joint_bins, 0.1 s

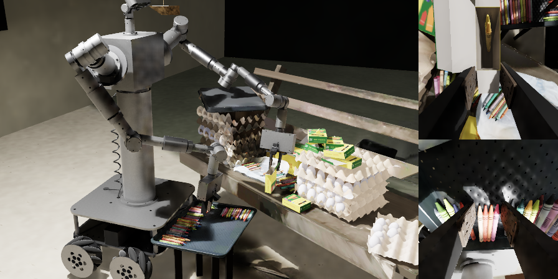R joints 130 -116 -97 -45 7 84 40, 346 -102 -63, -13 -7 -99, -12 -99 8, 34. L joints 20 99 -40 -29 -75 67 61, 602 94 103, -4 -26 -96, -99 13 1, 28. Camera 940 -1675 884, -32 88 -34, 94 35 0

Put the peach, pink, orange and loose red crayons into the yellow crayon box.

128 128 128 128 128 128 128 106 128 128 128 128 128 128 128 80
